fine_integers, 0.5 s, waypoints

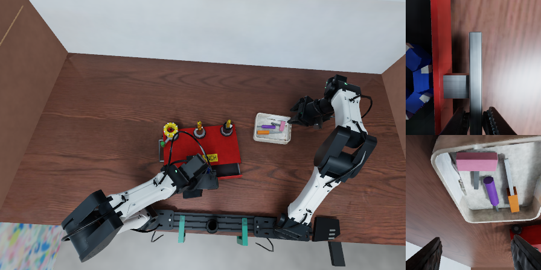R 434 -296 112, 14 47 -87, -96 27 -1, 54. L 135 65 44, 6 -33 -94, -98 -17 0, 8. Camera -15 52 931, 38 1 -92, 7 -100 1
43369,-29638,11180,-16302,21502,4141,5359,13452,6504,4429,22183,-18625,3840,844

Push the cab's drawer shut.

43369,-29638,11185,-16303,21494,4128,5273,18825,7396,4672,22177,-18682,3978,0
